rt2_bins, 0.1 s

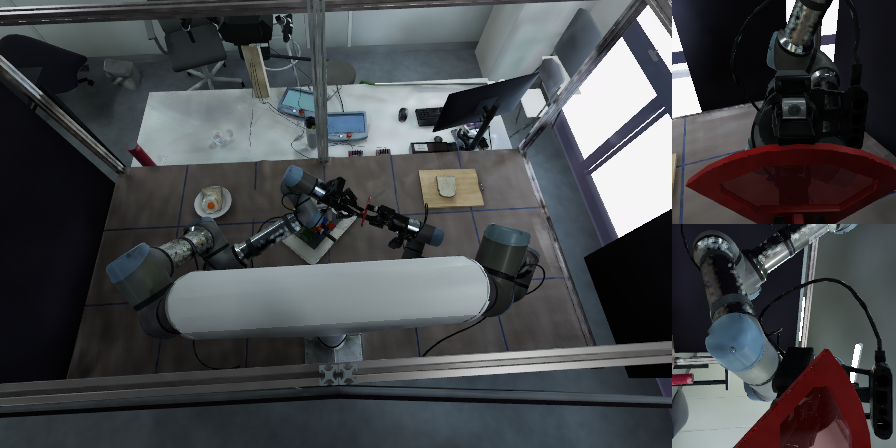R 396 -153 482, 34 92 21, -8 -19 98, 83. L 401 -137 465, -29 -82 -49, -94 34 -1, 22. Camera -192 -6 1651, 42 -3 -91, -7 -100 0

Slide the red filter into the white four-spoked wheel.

0 128 128 128 128 128 128 128 128 128 128 128 128 128 192
